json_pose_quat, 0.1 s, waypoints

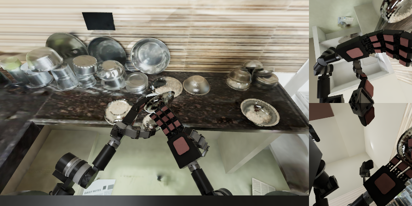R 427 -83 179, 62 -18 76, 36 93 -7, 116, tips -34 85 168, 53 205 223, 55 229 195, 62 253 167. L 444 1 155, 7 -74 67, -67 46 58, 118, tips -33 -91 164, 66 -217 210, 54 -243 184, 54 -258 150. Base. Camera 110 1 685, 66 1 -75, 0 -100 -1
{"right": {"position": [0.427, -0.083, 0.179], "rotation": [0.921, 0.031, 0.344, -0.182], "gripper": 0.116, "thumb": [-0.034, 0.085, 0.168], "index": [0.053, 0.205, 0.223], "middle": [0.055, 0.229, 0.195], "ring": [0.062, 0.253, 0.167]}, "left": {"position": [0.444, 0.001, 0.155], "rotation": [0.846, 0.390, -0.115, 0.344], "gripper": 0.118, "thumb": [-0.033, -0.091, 0.164], "index": [0.066, -0.217, 0.210], "middle": [0.054, -0.243, 0.184], "ring": [0.054, -0.258, 0.150]}, "base": [0.000, 0.000, 0.000]}

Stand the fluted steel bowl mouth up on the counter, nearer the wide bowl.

{"right": {"position": [0.427, -0.093, 0.174], "rotation": [0.916, 0.064, 0.357, -0.173], "index": [0.054, 0.206, 0.224], "middle": [0.056, 0.230, 0.196], "ring": [0.062, 0.253, 0.166]}, "left": {"position": [0.444, -0.009, 0.150], "rotation": [0.837, 0.397, -0.142, 0.348], "gripper": 0.117, "thumb": [-0.032, -0.092, 0.164], "middle": [0.054, -0.242, 0.184], "ring": [0.055, -0.258, 0.149]}}
